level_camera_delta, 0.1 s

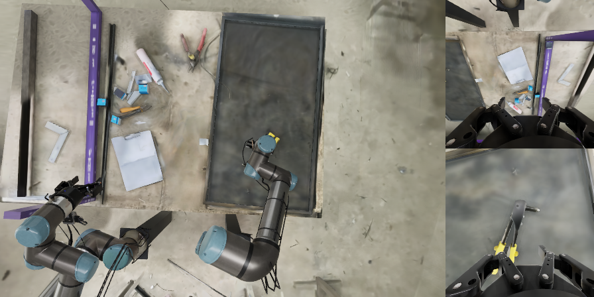R 190 1318 111, 1 100 1, -95 1 31, 70. L -527 970 -38, 2 88 47, -100 -1 6, 88. Camera 1393, 0 100 9, 100 0 0

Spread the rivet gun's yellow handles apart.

R537500481498529502499
